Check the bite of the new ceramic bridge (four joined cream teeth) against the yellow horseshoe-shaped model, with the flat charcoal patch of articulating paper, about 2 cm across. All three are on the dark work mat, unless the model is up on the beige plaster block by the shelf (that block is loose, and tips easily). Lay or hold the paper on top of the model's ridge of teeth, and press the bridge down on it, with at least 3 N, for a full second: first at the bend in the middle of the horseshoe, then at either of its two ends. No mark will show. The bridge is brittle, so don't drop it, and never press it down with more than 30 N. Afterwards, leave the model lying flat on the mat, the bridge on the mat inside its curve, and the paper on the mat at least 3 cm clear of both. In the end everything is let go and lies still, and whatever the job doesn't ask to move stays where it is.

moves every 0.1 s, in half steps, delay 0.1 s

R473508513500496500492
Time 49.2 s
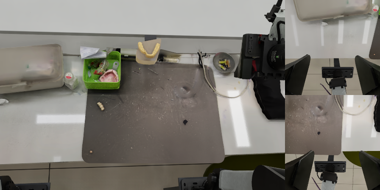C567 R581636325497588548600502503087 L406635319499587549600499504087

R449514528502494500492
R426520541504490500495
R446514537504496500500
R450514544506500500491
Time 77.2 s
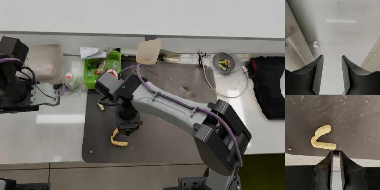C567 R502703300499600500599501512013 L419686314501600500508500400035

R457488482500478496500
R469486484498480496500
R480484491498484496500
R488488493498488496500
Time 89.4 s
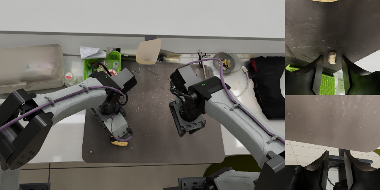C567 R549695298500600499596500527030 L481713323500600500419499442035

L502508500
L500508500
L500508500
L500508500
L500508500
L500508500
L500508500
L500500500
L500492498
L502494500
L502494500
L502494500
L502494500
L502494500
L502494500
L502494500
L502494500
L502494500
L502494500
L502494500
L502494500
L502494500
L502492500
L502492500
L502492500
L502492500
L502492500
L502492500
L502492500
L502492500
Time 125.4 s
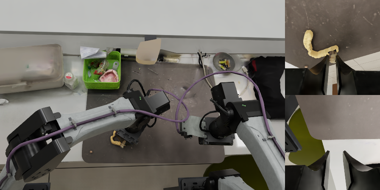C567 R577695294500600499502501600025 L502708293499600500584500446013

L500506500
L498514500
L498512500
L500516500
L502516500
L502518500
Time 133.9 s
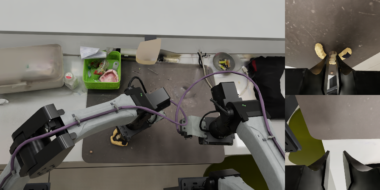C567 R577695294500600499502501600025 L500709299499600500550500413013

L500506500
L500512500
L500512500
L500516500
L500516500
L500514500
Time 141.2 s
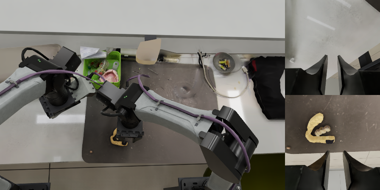C567 R504703294502600499600498496025 L445695312500600500551500414019

R478516497
R484512497
R486508495
R488508495
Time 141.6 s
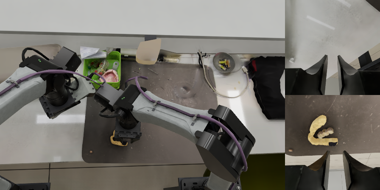C567 R503705294502600499600498494025 L445695312500600500551500414019

R488508495
R488508495
R492508498
R494506500
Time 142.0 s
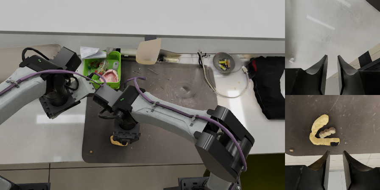C567 R502705293501600500600499495025 L445695312500600500551500414019

hold
hold
hold
hold
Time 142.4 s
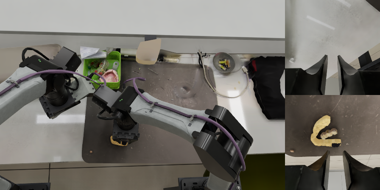C567 R501706293501600500600499495025 L445695312500600500551500414019

R500504500
R500510502
R500512502
R502516500
R502518500
R504514498
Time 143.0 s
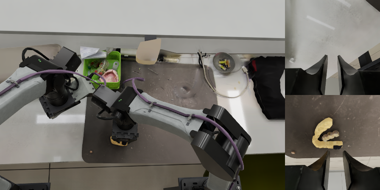C567 R500707294500600500600500495025 L445695312500600500551500414019

R508512496
R510510494
R512508493
R512508493
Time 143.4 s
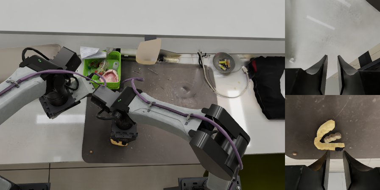C567 R499708294499600501600501495025 L445695312500600500551500414019

R512508493
R510506494
R506502498
hold
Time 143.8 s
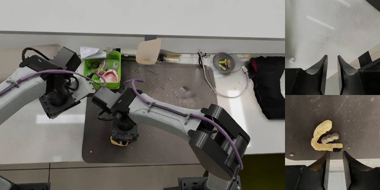C567 R501709293501600500600499495025 L445695312500600500551500414019

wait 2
R502504500
R500508500
R500512500
R498514502
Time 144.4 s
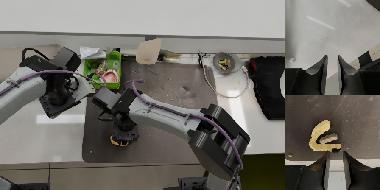C567 R501709293501600500600499495025 L445695312500600500551500414019

R498512502
R498508502
R498506502
R498506502
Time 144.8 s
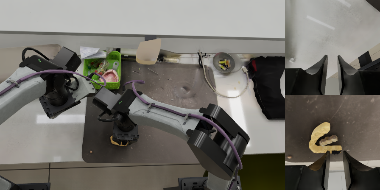C567 R501710293501600500600499495025 L445695312500600500551500414019

R498506502
R500506502
R500504502
R500504502
R500504502
R498504502
R500504500
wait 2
R502504500500502500494
R502504500500500498494
R502504498498500498488
R504504500500500498489
R504504500500500498490
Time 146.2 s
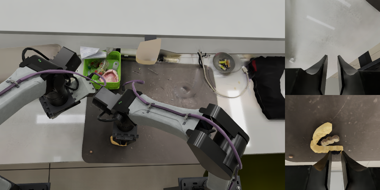C567 R500710293500600499600500495017 L445695312500600500551500414019

R504504500500500498491
R504504500500500498494
R504504500500500498494
R504492500500500498504
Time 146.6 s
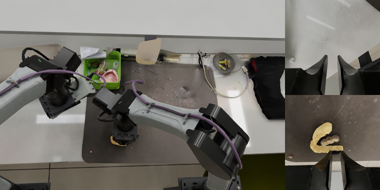C567 R501710293500600499600500495016 L445695312500600500551500414019

R504482500
R502470500
R502460500
R520454509
R537448516
R563454525
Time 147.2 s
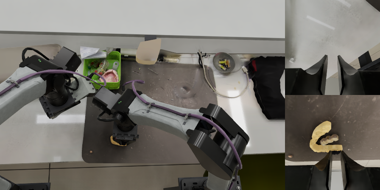C567 R501710293501600499600499495016 L445695312500600500551500414019

R577458532
R577460526
R557470521504494504500
R539478516506492506500
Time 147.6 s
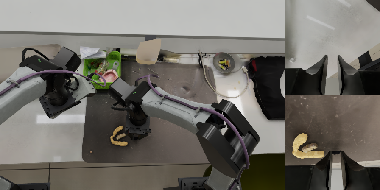C567 R512710297503600496600497492016 L445695312500600500551500414019

R527482515508494506500
R519480519510494508500
R511476521512496511500
R503476520512496511500
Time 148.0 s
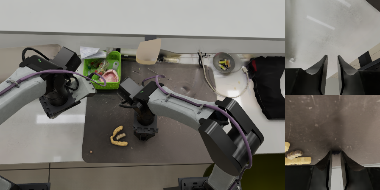C567 R518713298504600494600495494016 L445695312500600500551500414019

R501482518512496509500
R501486518510498506500
R501492518510498504500
R503494516510498504500
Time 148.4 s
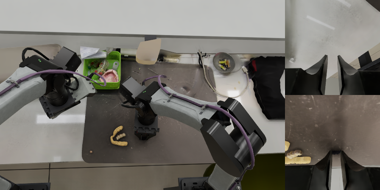C567 R518713298502600494600497495016 L445695312500600500551500414019

R503494516510498502500
R503494514510498502500
R503494516510498502500
R503494516510498502500
R503494516510498502500
R503494516510498502500
R503494516510498502500
R503494516510500502500
R503494514510498500500
R503494514510498500500
R503494516510500500500
R503494516510500500500
R503494516512500501500
R503494516512500501514
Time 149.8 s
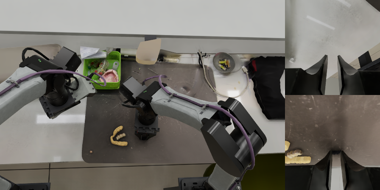C567 R518713298501600494600498495016 L445695312500600500551500414019

R503494516510500500514
R503494516510500502511
R495494518512500505500
R493494518512500505500
